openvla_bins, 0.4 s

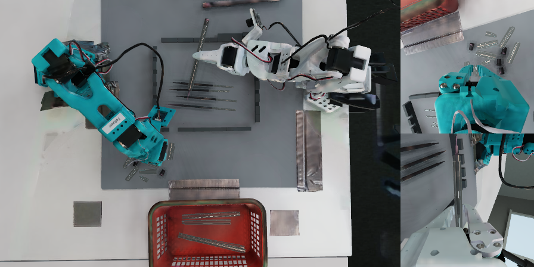R -2 -145 804, -89 -18 43, -42 -9 -90, 9. L -69 45 822, 21 25 95, -94 -21 26, 6. Camera 865, -2 -1 -100

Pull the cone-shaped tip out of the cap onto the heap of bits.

128 128 128 128 128 128 0 129 129 135 128 128 128 0
